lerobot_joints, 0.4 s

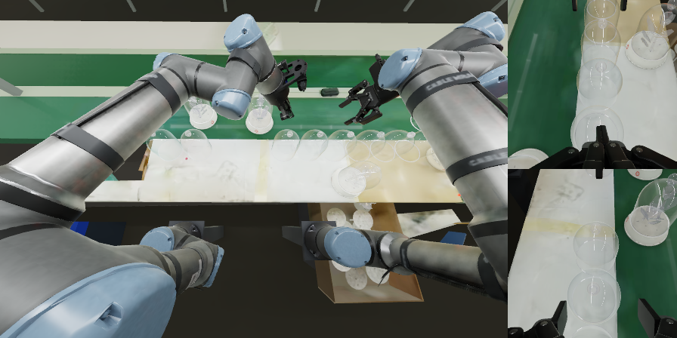R joints -95 -89 -101 -85 121 -100, 455 -339 279, -4 53 -85, 100 6 0, 76. L joints -110 -95 -99 -62 61 63, 446 -138 286, 3 -53 -85, -100 -6 1, 0. Camera 71 -1 755, 33 0 -94, 0 -100 1
{"right_j1.pos": -95.2, "right_j2.pos": -89.2, "right_j3.pos": -101.3, "right_j4.pos": -85.1, "right_j5.pos": 121.4, "right_j6.pos": -100.5, "right_grip.pos": 86, "left_j1.pos": -110.0, "left_j2.pos": -95.3, "left_j3.pos": -99.0, "left_j4.pos": -62.0, "left_j5.pos": 60.7, "left_j6.pos": 62.7, "left_grip.pos": 0}

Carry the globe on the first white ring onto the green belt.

{"right_j1.pos": -99.1, "right_j2.pos": -87.5, "right_j3.pos": -102.7, "right_j4.pos": -87.5, "right_j5.pos": 121.0, "right_j6.pos": -104.4, "right_grip.pos": 86, "left_j1.pos": -113.4, "left_j2.pos": -95.2, "left_j3.pos": -99.6, "left_j4.pos": -60.0, "left_j5.pos": 61.5, "left_j6.pos": 59.5, "left_grip.pos": 0}
